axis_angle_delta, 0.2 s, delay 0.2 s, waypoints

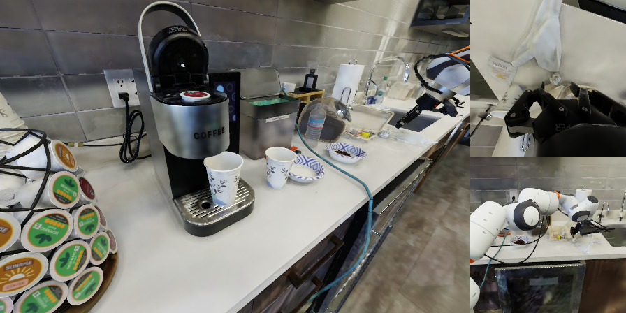R 624 -559 77, 42 8 -91, -21 98 -2, 68. Camera 333 618 379, 72 -49 -50, -55 -84 3

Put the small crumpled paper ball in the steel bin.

position: 2.5 0.3 -3.8; rotation: 0.75 -0.63 -0.21 1.3
